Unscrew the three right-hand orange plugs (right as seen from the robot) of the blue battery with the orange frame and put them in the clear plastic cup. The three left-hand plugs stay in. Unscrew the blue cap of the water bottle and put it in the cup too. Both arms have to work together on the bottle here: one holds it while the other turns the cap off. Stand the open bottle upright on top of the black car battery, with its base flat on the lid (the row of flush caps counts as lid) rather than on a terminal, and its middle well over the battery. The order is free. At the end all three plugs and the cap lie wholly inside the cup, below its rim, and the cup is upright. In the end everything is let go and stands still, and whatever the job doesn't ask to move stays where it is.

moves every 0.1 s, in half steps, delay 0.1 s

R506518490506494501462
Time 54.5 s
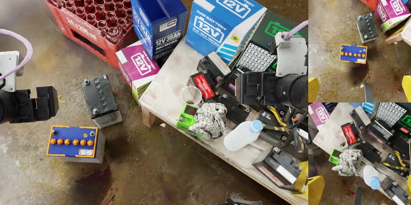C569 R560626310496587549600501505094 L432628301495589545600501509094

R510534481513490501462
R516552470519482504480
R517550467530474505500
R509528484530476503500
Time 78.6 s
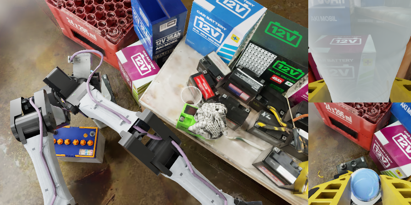C569 R444698354499565576600499502030 L447734353586511551551498414057

L496498501500498500486
L496498501500498500486
L496498501500498500493
L496498501500498500493
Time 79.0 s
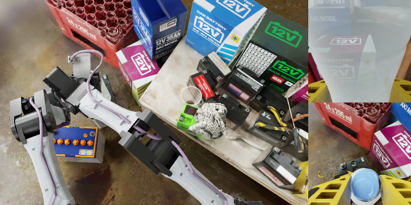C569 R444698354499565576600499502030 L447734353586511551551498414055

L498498500500498500493
hold
L496498501
hold
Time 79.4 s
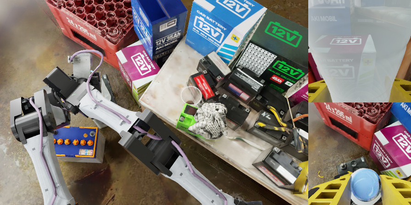C569 R444698354499565576600499503030 L447734353586511551551498414055

hold
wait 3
R500502500502494500490
R500502500502488500490
R500502498502480500490
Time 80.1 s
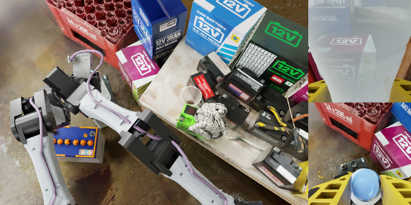C569 R444698354498564577600499503030 L446734353585511551552498414055

R501500498500472498490
R497500495497460497490
R492500494495452497490
R490498492495446495490 L503498497
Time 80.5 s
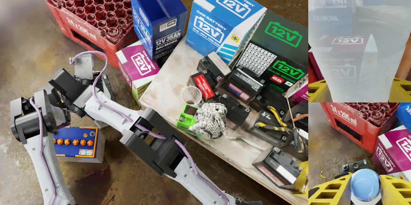C569 R445698354489562577599501513030 L446734353584511552553499415055

R488498491497440495490 L503496497
R485496487497436495490 L505496495
R484496485499434494490 L503496495
R486496485499432494490 L503496495
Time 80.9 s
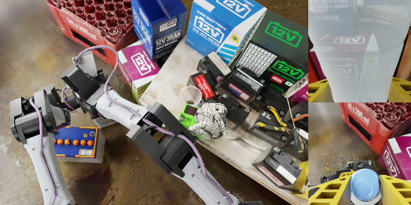C569 R444698355472563572594501535030 L446734354584512553553499416055

R488496482499432494490 L505496495
R490496482499432496490 L504496493
R491496479499432496490 L504498493
R491496479499432496490 L504498493
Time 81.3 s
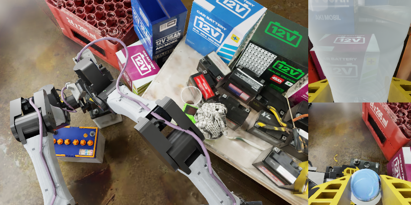C569 R443698355453564561580501561030 L445734354584512553554498416055

R493496479499434496490 L506498492
R495496477499436496490 L506498492
R497494478499438496490 L506498492
R495494479499440496490 L506498492
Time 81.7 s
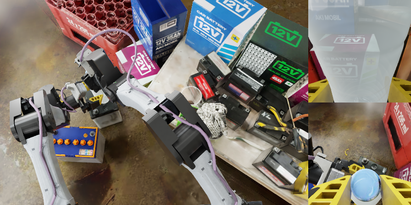C569 R443698355437564544559502581030 L445734354584511553554499416055

R494494481500442498490 L507498494
R495494481500444498490 L507498494
R495492481500446498490 L507498494
R496492482500450500490 L507498494
